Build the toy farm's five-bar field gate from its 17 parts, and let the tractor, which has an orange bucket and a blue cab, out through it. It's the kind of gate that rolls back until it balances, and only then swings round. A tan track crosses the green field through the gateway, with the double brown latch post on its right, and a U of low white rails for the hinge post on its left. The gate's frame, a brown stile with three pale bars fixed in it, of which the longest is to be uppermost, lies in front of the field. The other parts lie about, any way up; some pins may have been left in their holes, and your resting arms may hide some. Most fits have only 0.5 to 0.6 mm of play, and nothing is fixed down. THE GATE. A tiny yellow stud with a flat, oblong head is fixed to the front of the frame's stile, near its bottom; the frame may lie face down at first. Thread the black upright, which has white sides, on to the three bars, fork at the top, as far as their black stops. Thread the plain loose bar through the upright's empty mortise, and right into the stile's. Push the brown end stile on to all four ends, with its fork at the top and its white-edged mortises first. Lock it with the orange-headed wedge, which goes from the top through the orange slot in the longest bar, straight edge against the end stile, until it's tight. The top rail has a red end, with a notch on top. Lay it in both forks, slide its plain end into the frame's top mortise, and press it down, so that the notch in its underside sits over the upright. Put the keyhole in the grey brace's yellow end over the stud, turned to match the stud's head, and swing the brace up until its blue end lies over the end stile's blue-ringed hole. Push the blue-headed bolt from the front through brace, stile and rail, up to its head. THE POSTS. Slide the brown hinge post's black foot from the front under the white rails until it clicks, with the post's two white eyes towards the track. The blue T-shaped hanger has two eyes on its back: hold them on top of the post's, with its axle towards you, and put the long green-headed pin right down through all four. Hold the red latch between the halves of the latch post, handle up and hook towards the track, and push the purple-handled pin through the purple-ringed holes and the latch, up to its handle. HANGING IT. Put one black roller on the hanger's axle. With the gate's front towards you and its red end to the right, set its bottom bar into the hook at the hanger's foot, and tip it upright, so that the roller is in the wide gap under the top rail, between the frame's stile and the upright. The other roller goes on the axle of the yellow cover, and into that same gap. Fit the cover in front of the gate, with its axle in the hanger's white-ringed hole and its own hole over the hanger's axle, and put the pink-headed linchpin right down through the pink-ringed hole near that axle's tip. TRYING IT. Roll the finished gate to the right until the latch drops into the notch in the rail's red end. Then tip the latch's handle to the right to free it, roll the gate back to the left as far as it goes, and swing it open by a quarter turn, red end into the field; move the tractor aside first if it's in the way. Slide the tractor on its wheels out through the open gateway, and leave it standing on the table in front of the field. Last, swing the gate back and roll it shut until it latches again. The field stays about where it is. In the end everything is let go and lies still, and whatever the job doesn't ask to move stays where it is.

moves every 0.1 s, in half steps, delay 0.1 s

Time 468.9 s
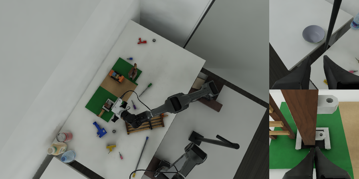C581 R465856273442570541557499582000 L493800154428565476468500595021

R500508484
R499508487
R499506491
R501506497
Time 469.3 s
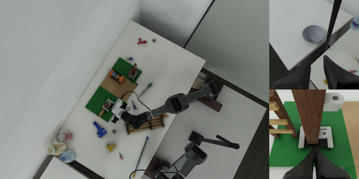C581 R465856271441570540556500583000 L493800154428565476468500595021

R500506500
R501506502
R501506502
R501504502
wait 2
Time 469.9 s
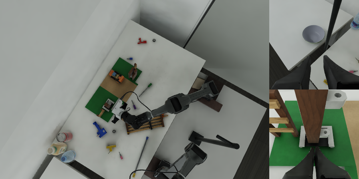C581 R465857271441570540556500583000 L493800154428565476468500595021

hold
R514488501 L499506503506500499511
R529472502501500497500 L499512505511498496511
R539456523501502495500 L495522512519496493505
R540442541501502495500 L493528516525496492500
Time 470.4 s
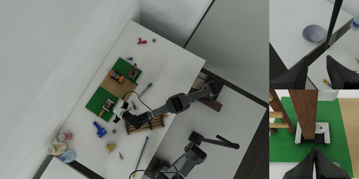C581 R468857272443571541556497583000 L493801154428566477467498594031

R538446549500502493500 L495528512523494491500
R539454563499504491500 L495532512524494490500
R543460572498506489500 L496540516528494488500
R545464576500506488500 L495544519530492484500
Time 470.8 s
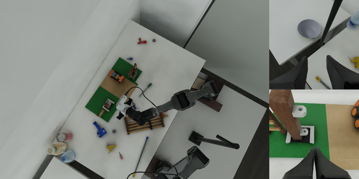C581 R475848279445573542556495583000 L492804156431570483464487592031

R546466575500504488500 L498550524531492482500
R548468574499504487500 L501552525530490480500
R548472574497504488500 L502552522530490480500
R552476572496504486500 L503552521529490478500
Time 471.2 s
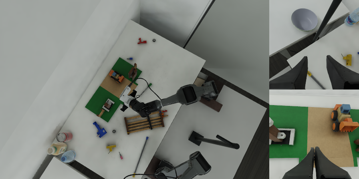C581 R482841291450575543557491582000 L491809160436577491458475587031

R553480571496504486500 L504552523526488478500
R557482569497504483500 L509552527525488476500
R539492547497504488500 L511542519517492481500
R544494546497504488500 L510540517516492479500
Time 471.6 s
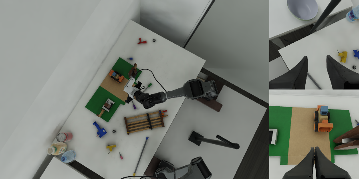C581 R490835302455578544558488581000 L490815163443582499450467580031

R554496552495504484500 L511544519516490476500
R564494562496504481500 L513550522520488474500
R549500548496504486500 L514542515514490480500
R551502544495504484500 L515542517511490480500
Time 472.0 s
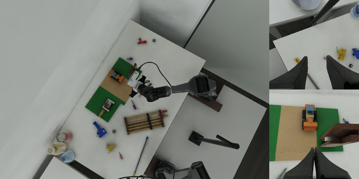C581 R497831310459580543558486581000 L490820166450587504443464574031

R559502544493502483500 L516546519511488475500
R568500553492502482500 L517550520512486472500
R575500553492502482500 L519552521511484471500
R578502549490502483500 L522554522510484469500
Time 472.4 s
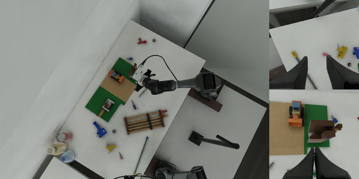C581 R506827318463583542557484581000 L490825169459591508434464566031

R577504545490500483500 L527554521509484467500
R579506539488498484500 L530554519504482467500
R581508536486498485500 L534556519501482467500
R581510531486498485500 L536556518501482467500
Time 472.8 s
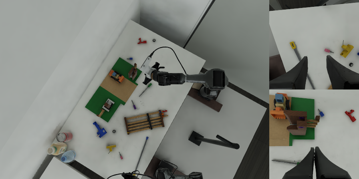C581 R518823326468586539556484582000 L491832174471595510423470557031

R581514527486496488500 L539554514498482469500
R582516521484496489500 L539552512495482468500
R580516518484494489500 L540550509492484467500
R580518509483492491500 L541546503490486471500
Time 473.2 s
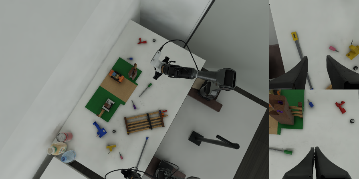C581 R533820332470588535553485583000 L494838178482598510414479547031

R580520502482490492500 L542542501489488474500
R580524497480490493500 L543540498488490475500
R576526490480488498500 L542538496489492477500
R571528483482488501500 L543536494487494478500
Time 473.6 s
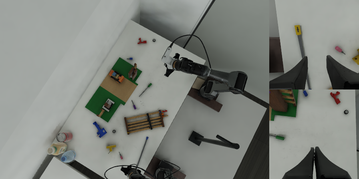C581 R548819334469590530548487587000 L496843181490599507409488540031

R562530480481488504500 L543532491485494479500
R534528482483492503500 L539526487487498482500
R521530481484492505500 L538526482488500484500
R517532481485492506500 L537528483488502484500
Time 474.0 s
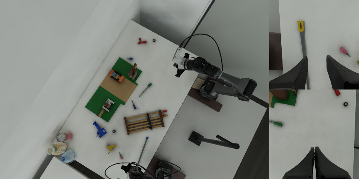C581 R561819333465590526543490590000 L497847182494600505407492535031

R516534479486492508500 L538528482488502484500
R506530483486492508500 L537526483489502486500
R493524488486496508500 L535520481489502486500
R485526490486498508500 L535522481489504486500
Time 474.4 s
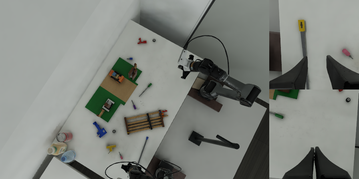C581 R568821331462589525538491592000 L497849183495600505406494534031

R481530491486500508500 L535522481490504487500
R482532492485500506500 L535524481490504487500
R482530492485502506500 L537524483490504487500
R482530492485502506500 L537524483490506487500
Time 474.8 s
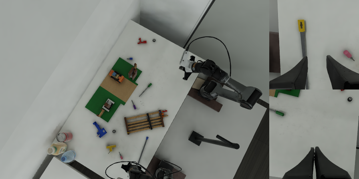C581 R569823330460588524536491593000 L497851183495600504406494533031

R480528493486502508500 L535520481490506487500
R476524495485502506500 L535516481490506487500
R473518497485502506500 L535512481492506486500
R473516497484504505500 L537512480492506486500
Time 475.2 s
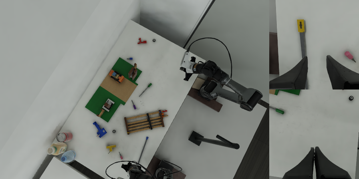C581 R571825330458588524535491593000 L497853183495600504406494533031

R473516497484504505500 L537512480489506486500
R472516496484504505500 L538512482489506486500
R475516496486504504500 L530508484493504488500
R482514497489504502500 L523504489495502491500
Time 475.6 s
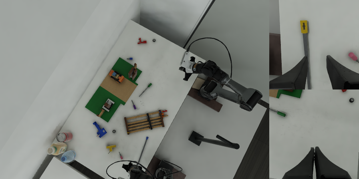C581 R569825330456587523536494593000 L499854182497600502406496534031

R489508497493502500500 L515502494497502495500
R495504496 L507500496
R498500497
hold
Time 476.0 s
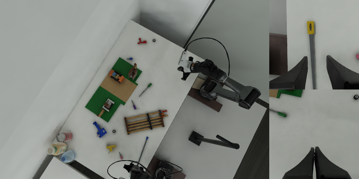C581 R567827330457588520537497593000 L501854181500600500406500535031

hold
hold
hold
L506512499502498499485
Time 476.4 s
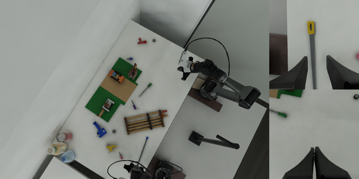C581 R567827330457588520538498593000 L501854181500600500406500535031

L512524497502494499485
L508522498502496499492
L500524500
L497524502502494503500
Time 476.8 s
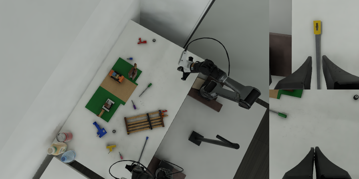C581 R567827330457588520538498593000 L504857180502600500406502535016

L498528501
L499522503
L496520505
L496520505
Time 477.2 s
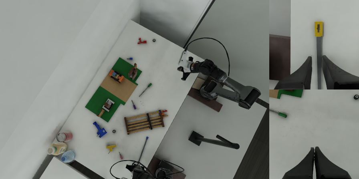C581 R567827329457588520538498593000 L504860180501600500406501535016

L496522505502498499500
L496522505
L494518506
L494512506
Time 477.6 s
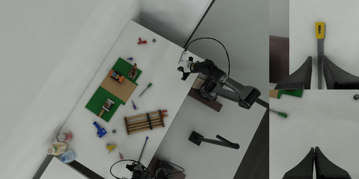C581 R567827329457588520538498593000 L505862179502600500406502535016

L496506505
L498504504
L498504504
L498504504
L498504504
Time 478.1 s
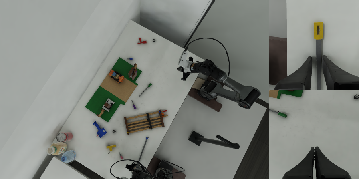C581 R567827329457588520538498593000 L504863180502600500406501534016

L498502504
L498502501
hold
hold
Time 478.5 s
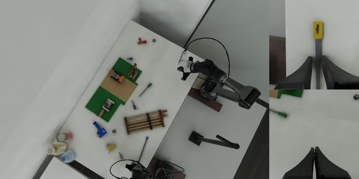C581 R567827329457588520538498593000 L504864180501600501406501534016

L500498500
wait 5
L498498501501500502483
L498498501501500502483
L498498501501500502493
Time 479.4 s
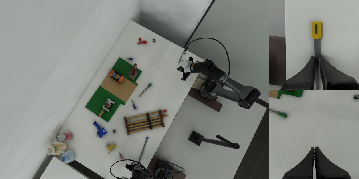C581 R567827329457588520538498593000 L504864180502600501406501534007

L498498501501500502494
L500498500500500500494
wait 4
L502490496
L505478492496500498494
L500470504498508497494
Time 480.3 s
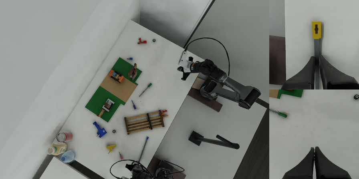C581 R567827329457588520538498593000 L504863180501600501406501534007

L493468516500518496494
L482468529501532497494
L478470538501542497494
L478474545501548497494
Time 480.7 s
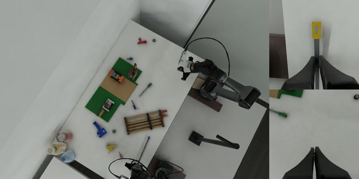C581 R567827329457588520538498593000 L502858183502600501410501543007

L480478549500548496494
L483480554501550495494
L484482556501550495494
L488484558501550495494
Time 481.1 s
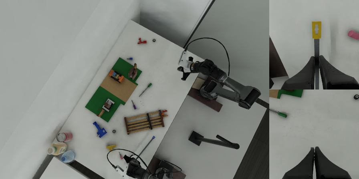C581 R567827329457588520538498593000 L498854191503600501425502566007

L492484561501550495494
L494484561501550495494
L495484563501550495494
L499486566501550495494
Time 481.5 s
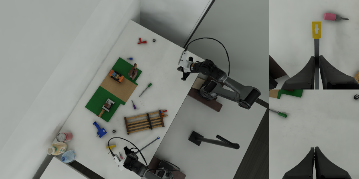C581 R567827329457588520538498593000 L496852201506600501446503584007

L504488565501550495494
L506488566501550495494
L511488566504548495494
L514488566504548495494
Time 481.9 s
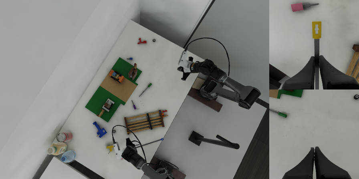C581 R567827329457588520538498593000 L496851211509600499471503596006

L517490569504550495494
L520492569504550495494
L522492566504548495494
L517492545502534496494
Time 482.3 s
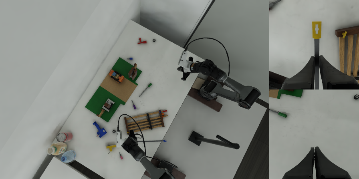C581 R567827329457588520538498593000 L498851222511599498498502600006

L518494538503528498494
L516496535503524498494
L516496535503524498494
L511494526503516498494
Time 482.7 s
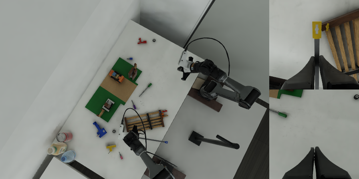C581 R567827329457588520538498593000 L500852228512599497515502599006

L507498517503508501494
L504502511
L503506510
L501510509
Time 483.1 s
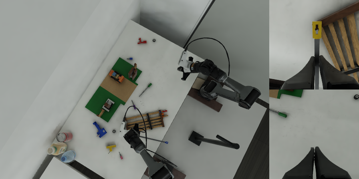C581 R567827329457588520538498593000 L501853230513599496520502598006

L501510509505502501494
L504512507
L504506507
L505500504
